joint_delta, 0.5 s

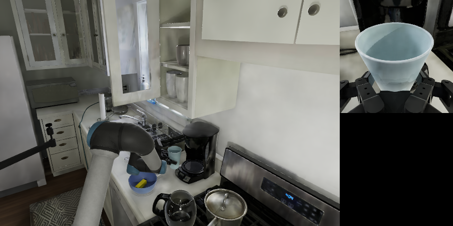R joints -132 -45 96 -179 -143 45, 488 -531 128, -26 -84 -47, -96 30 0, 70. Camera -487 102 882, 79 -49 -35, -53 -85 0

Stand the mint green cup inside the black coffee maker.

R400567396452568388460
